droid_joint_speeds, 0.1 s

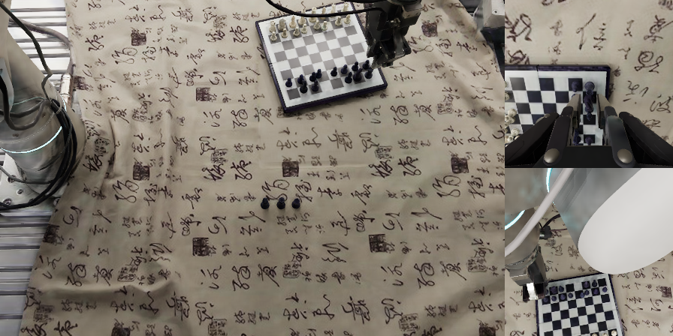R joints 19 -31 8 108 -6 49 15, 583 162 73, 0 0 -100, 25 -97 0, 18. Camera 357 -353 836, -1 37 -93, 100 -1 -1

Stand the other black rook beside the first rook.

[0.00, -0.01, -0.01, -0.01, 0.01, 0.00, -0.01, 0.81]
